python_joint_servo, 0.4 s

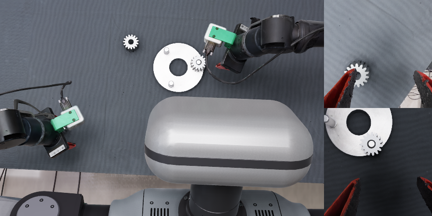R joints 24 146 -58 -25 -71 21, 387 -84 108, 12 31 -94, 93 -37 0, 61. L joints -3 95 -30 35 58 -10, 182 313 83, 6 -27 -96, -87 -49 9, 62. Camera 100 71 1082, 15 0 -99, 2 -100 0
right.servo_j([0.425, 2.555, -1.021, -0.444, -1.243, 0.371])
right.gripper.move(0.061)
left.servo_j([-0.046, 1.651, -0.519, 0.614, 1.010, -0.172])
left.gripper.move(0.062)

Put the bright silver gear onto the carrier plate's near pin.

right.servo_j([0.446, 2.498, -0.993, -0.409, -1.233, 0.347])
left.servo_j([-0.032, 1.610, -0.572, 0.594, 0.928, -0.018])
